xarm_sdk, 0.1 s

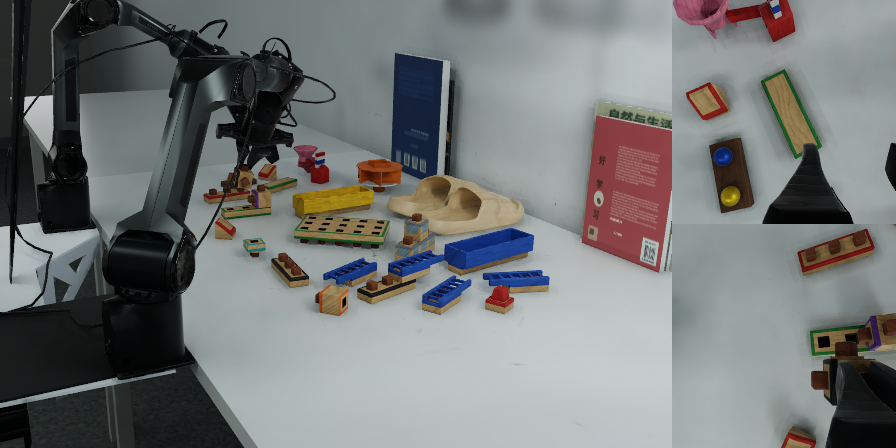R 301 164 122, -6 59 -81, 97 -14 -18, 12. L 412 317 98, 50 14 -85, 0 -99 -16, 48. Camera -200 -1169 451, 44 84 -30, 89 -46 1
right.set_servo_cartesian([301.2, 163.5, 121.5, -167.6, -34.5, 74.6])
right.set_gripper_position(106)
left.set_servo_cartesian([411.8, 317.3, 98.0, -169.2, -29.7, -5.6])
left.set_gripper_position(407)

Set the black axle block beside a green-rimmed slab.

right.set_servo_cartesian([293.2, 192.6, 110.5, -175.1, -31.5, 82.0])
right.set_gripper_position(0)
left.set_servo_cartesian([420.8, 332.2, 95.0, -172.9, -26.3, 3.7])
left.set_gripper_position(420)
